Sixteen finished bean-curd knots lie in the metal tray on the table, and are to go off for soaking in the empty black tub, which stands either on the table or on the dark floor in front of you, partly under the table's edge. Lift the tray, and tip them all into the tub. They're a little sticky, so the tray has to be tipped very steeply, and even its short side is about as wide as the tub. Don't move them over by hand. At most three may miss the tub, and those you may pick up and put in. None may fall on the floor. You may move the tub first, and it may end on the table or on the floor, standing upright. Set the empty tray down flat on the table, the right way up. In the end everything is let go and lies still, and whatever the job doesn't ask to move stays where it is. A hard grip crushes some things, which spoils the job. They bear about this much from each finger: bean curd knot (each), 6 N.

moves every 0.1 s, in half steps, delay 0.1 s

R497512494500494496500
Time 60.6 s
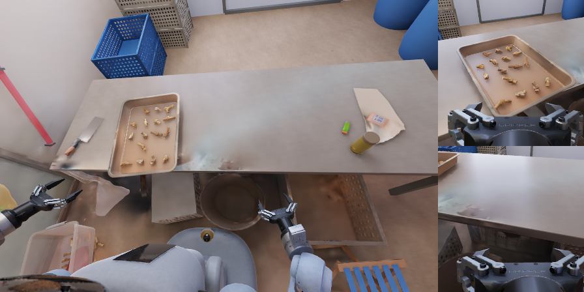C562 R528694289482558579597500522104e511654143 L335655296535558574590502457104e331626155

R493524491501488490500
R488546479500478484494e544452482
R481560474498472480494e557446482
R483572466496470478491
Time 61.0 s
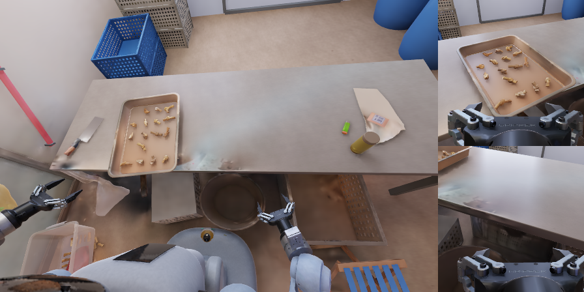C562 R526699287478558578594490534101e516649141 L335655296535558574590502457104e331626155

R479568466496468478494
R480568464494468478492
R478564464496468480494
R478564464494468480492
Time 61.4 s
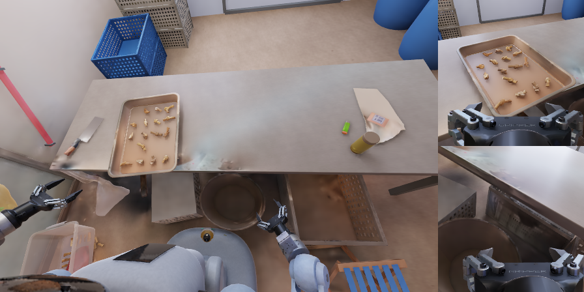C562 R522712281471564571580476554092e525643141 L335655296535558574590502457104e331626155

R478566464492468479495
R477562466494468478492
R476562464494468478494
R476562464492468479492
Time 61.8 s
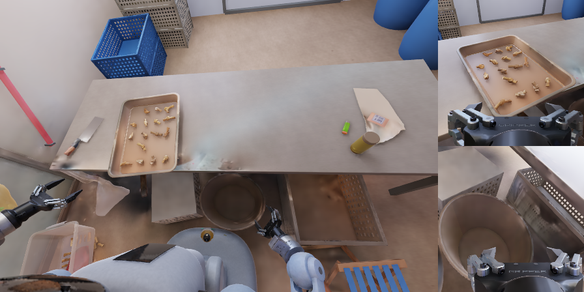C562 R518723275467571562563467570085e531640142 L335655296535558574590502457104e331626155

R476560464492468479495
R475558466492468481492
R475560468492468481494
R475560470492468479491
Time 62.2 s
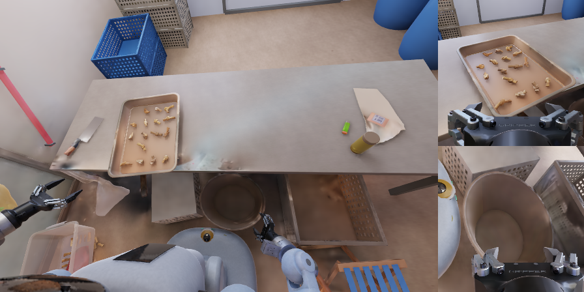C562 R513737267467581549536463586075e540639147 L335655296535558574590502457104e331626155

R473560470492468479494
R473562472490470481491
R475564472490470481494
R478564478492470479492
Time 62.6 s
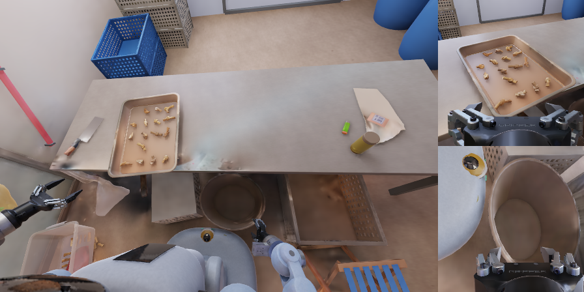C562 R508750261470588536509465593065e547641155 L335655296535558574590502457104e331626155

R476566478490472481494
R476562484492476485500
R483554492495482486500
R489544493495486490500
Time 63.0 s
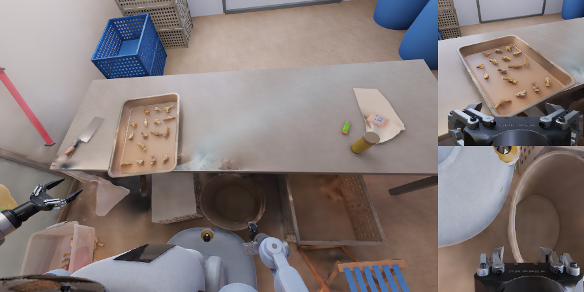C562 R504763257477594526487470595058e550648163 L335655296535558574590502457104e331626155

R492524497496492496500
R494520499498496496500
R494522503500496496500
R492524499498496498500
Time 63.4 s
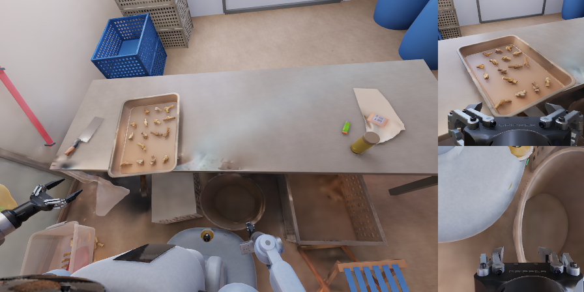C562 R503768257479595523480473594058e550652166 L335655296535558574590502457104e331626155

R496520500
R496516500498498498500
R496514498
R496512500500498498500
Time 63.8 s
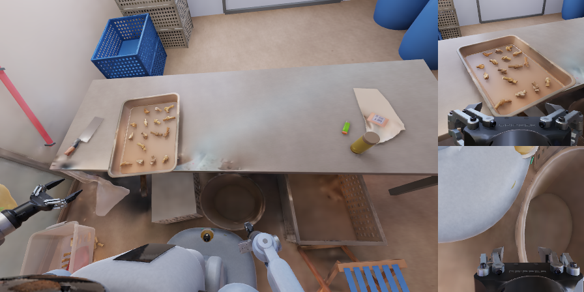C562 R502772257480596521478474594058e549655168 L335655296535558574590502457104e331626155

R496514500
R496512502500498500500
R498508500
hold
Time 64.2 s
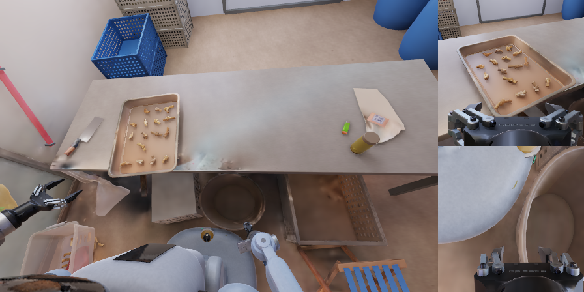C562 R501774257481596521477475594058e548657169 L335655296535558574590502457104e331626155

hold
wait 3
R495510509498498500500
R490522519
R488544523
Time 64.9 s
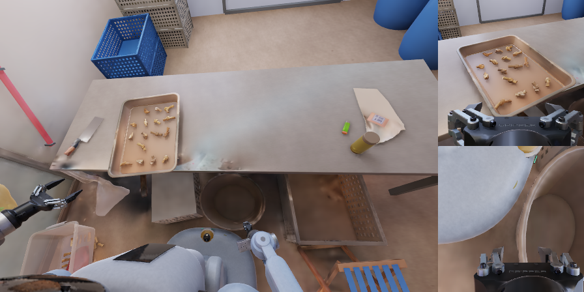C562 R500776258480596520476475594058e547659171 L335655296535558574590502457104e331626155

R487564515500498498500
R487570511
R489562511
R493552509
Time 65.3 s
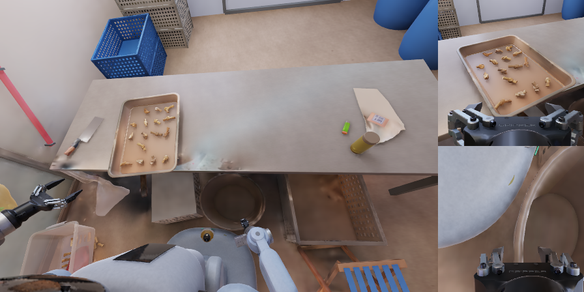C562 R497787262481596520474475593058e542666175 L335655296535558574590502457104e331626155

R496538504
R498526502
R500514502498500500460
R500504500498500500460
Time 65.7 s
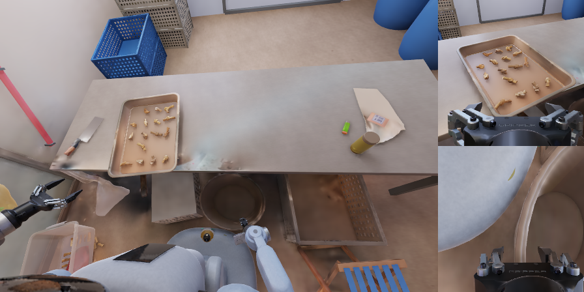C562 R496794263481596520474476593053e539670178 L335655296535558574590502457104e331626155

R500500500500500500460
R498500498500500500472
R500500498500500500484
R498498502500500500494
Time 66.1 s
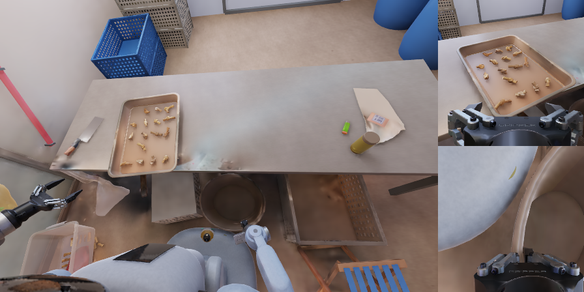C562 R497795263481596519474476594006e539671179 L335655296535558574590502457104e331626155

R498498502500500500495
R498498504
R498498504
R498498504
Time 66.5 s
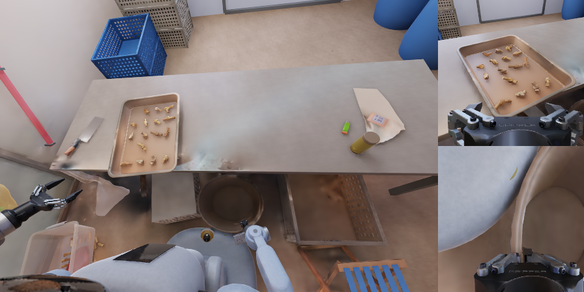C562 R496795263481596519474477594005e539671179 L335655296535558574590502457104e331626155

R500486504
R502476502
R516454494504504500496
R531438485504508500496
R549426469504510498496
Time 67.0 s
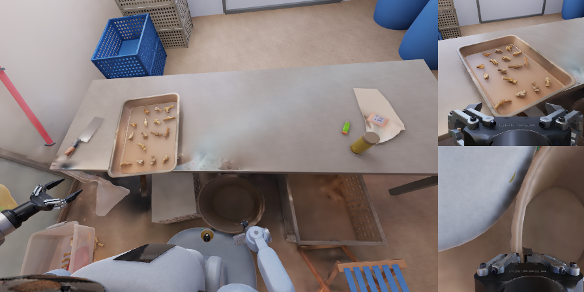C562 R498789261482596520476476594005e542667175 L335655296535558574590502457104e331626155

R560416460506510497496
R562422454508510497496
R556430456506508497496
R535452468
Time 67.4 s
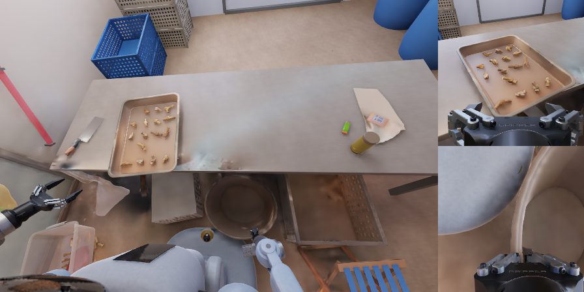C562 R510774253485596525483473595005e549652165 L335655296535558574590502457104e331626155

R523470484504502500496
R508484497
R504492500
R502496502
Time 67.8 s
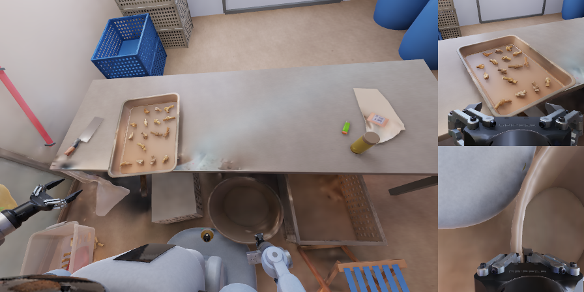C562 R514769249486595526485472595005e551644160 L335655296535558574590502457104e331626155

R503496506
R503496506
R503496506
R502498504
hold
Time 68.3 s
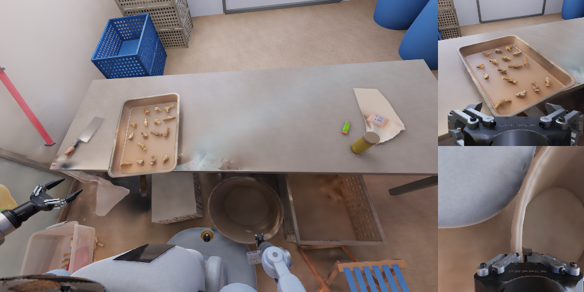C562 R514769249486595526485471595005e552643160 L335655296535558574590502457104e331626155

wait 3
R511484489
R524470476502502498496
R538446460
R543430446502500498496
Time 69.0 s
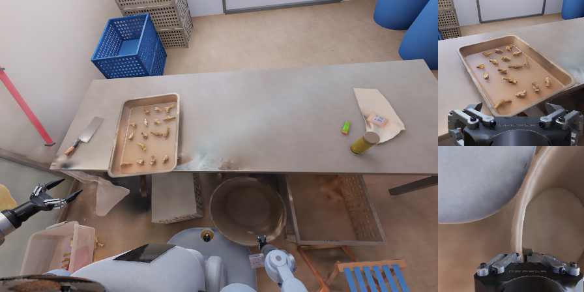C562 R517764246487595528485471594005e553636158 L335655296535558574590502457104e331626155

R544416439504494498496
R540408438502492500496
R536402440500492500496
R535398446500492498496
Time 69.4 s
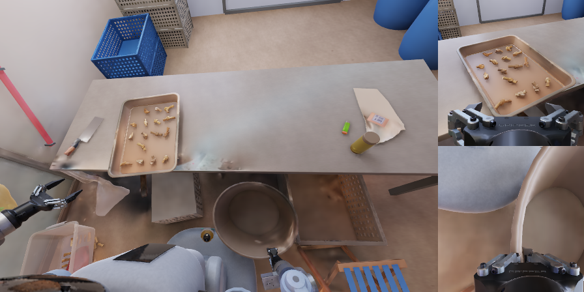C562 R526747234486595529482469593005e554611151 L335655296535558574590502457104e331626155

R530392457496492498496
R527390465494490499496
R524386478494490499496e413426450
R522384482492494501496e405448449
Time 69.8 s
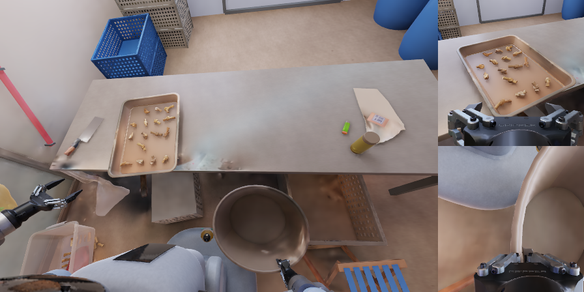C562 R532725226484595525475471592005e546587145 L335655296535558574590502457104e331626155

R522382500494496501496
R521382508494494499496
R515386509492492499496e455466488
R513386513492492501496e458490484
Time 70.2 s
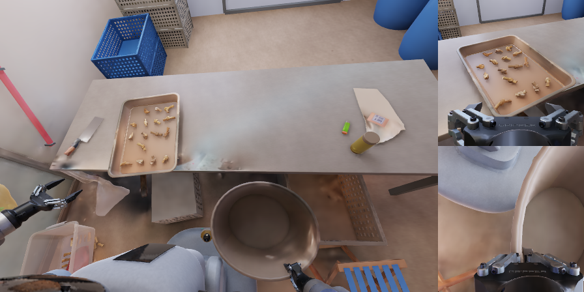C562 R534700226480596519471476593005e532576140 L335655296535558574590502457104e331626155

R509386531498492500496
R505388536500492498496
R498394538502490500496e498508496
R493396551506490501496e514516501
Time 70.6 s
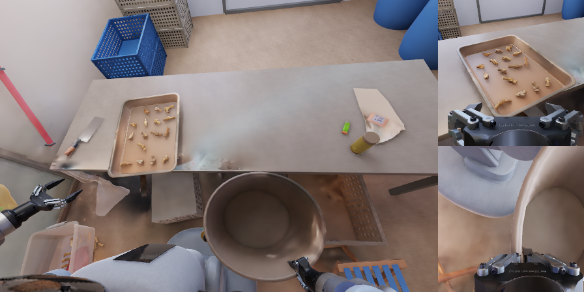C562 R533680231477596515467478592005e527573138 L335655296535558574590502457104e331626155

R488410567510492501496
R487422572510496499496
R486444566506500499496e561528524
R488462563506500499496e571542529
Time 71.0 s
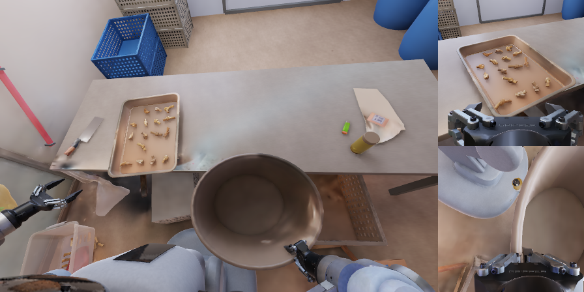C562 R528661243474595518462472588005e533574141 L335655296535558574590502457104e331626155

R486466566508500501496
R484470568508504501496
R487480570506506501496e577542553
R484482568506504501496e586560562
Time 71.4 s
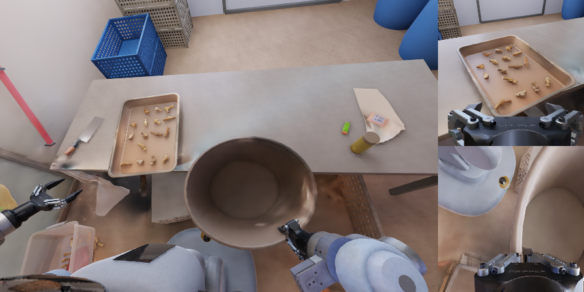C562 R524654257474594522462469587005e549580150 L335655296535558574590502457104e331626155

R483484574506504501496
R487488576506508501496
R487492574504508502496e566544582
R489496571504508502496e567558592
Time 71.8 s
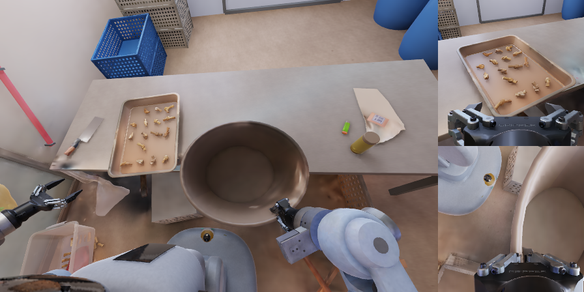C562 R519653271474593526465466587005e564588165 L335655296535558574590502457104e331626155

R487496576504508502496
R489496575502510502496
R489498573502510502496
R493500575502510502496e531542595
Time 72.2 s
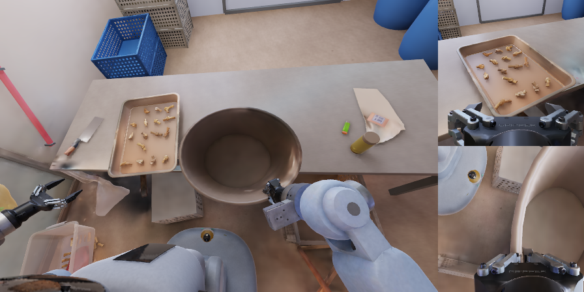C562 R515653285475592529469464588005e575596184 L335655296535558574590502457104e331626155

R493500575502510502496e525544596
R493496577500510502496
R497498577500512500496
R500500578500512500496
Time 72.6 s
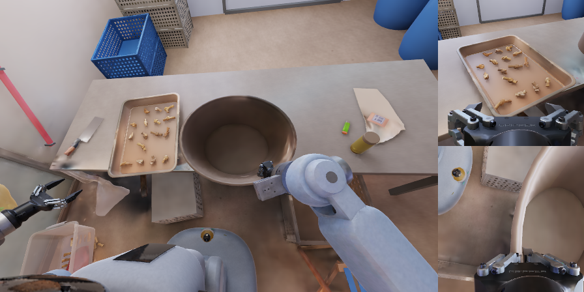C562 R512654300477592531474464590005e580603203 L335655296535558574590502457104e331626155

R503502576496512500496
R507500576494512501496
R512498577496512500496
R521496576492512499496e491484571
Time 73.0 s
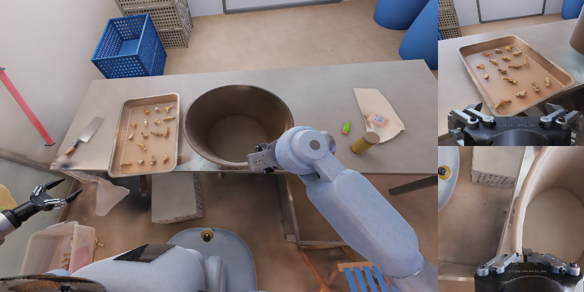C562 R511655312479593530479466592005e581606220 L335655296535558574590502457104e331626155

R529494572490512499496e489474569
R535490567492514497496
R529490551494512497496
R521506532494508499496
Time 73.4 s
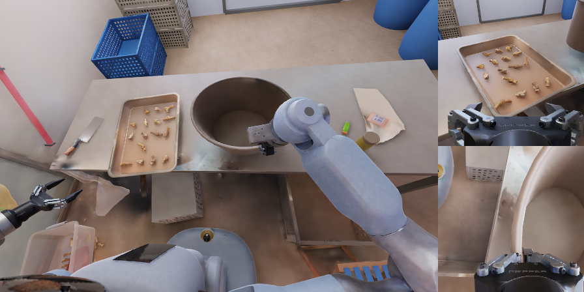C562 R515655327482595525485473595005e578603234 L335655296535558574590502457104e331626155

R522516524496506498496
R522518520496504498496e497480508
R518514516496504500496e497474506
R517506514498504498496
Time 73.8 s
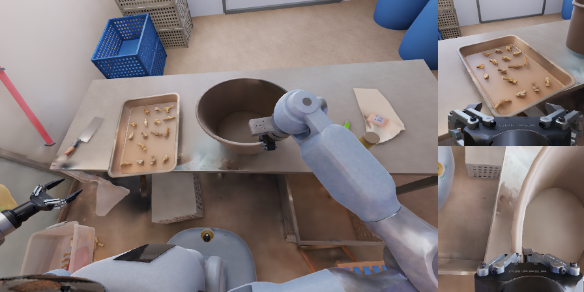C562 R517658330483596521487476596005e577602238 L335655296535558574590502457104e331626155

R515498513
R509500507
R507504507
R509508507e500482496
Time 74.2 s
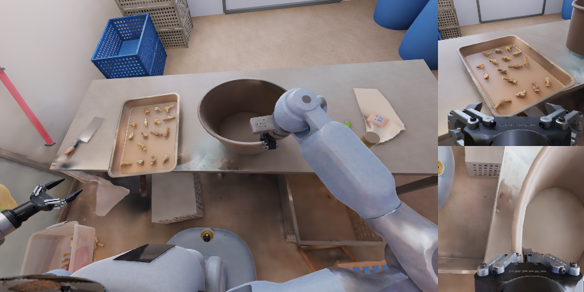C562 R518660331484597520488478597005e577600239 L335655296535558574590502457104e331626155

R509510505e500480496
R511504505
R509500507
R509498505
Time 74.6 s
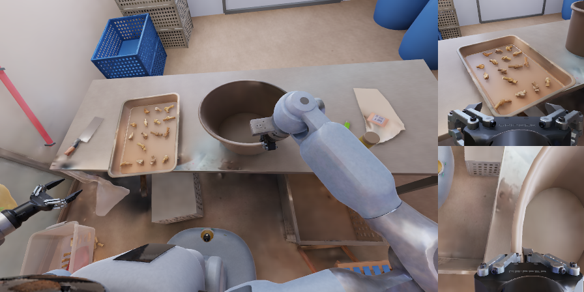C562 R518662332484597520487478597005e577598239 L335655296535558574590502457104e331626155

R508496503
R508496503
R509496505
R509496505
R506496503
R504496502
R502498502
